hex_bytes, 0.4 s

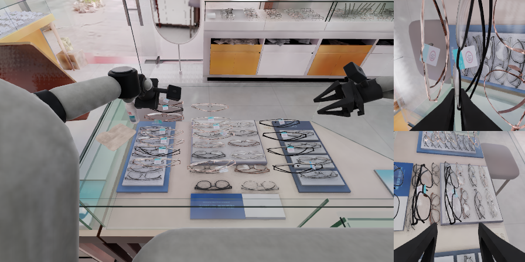R 368 365 464, -81 56 19, 10 -18 98, 44. L -158 430 557, 3 88 47, -5 47 -88, 6. Base. Camera 668, 0 71 70, 100 1 0

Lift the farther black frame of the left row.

8008008008008008007E27FE7B679B80F8007FCFFF800800800
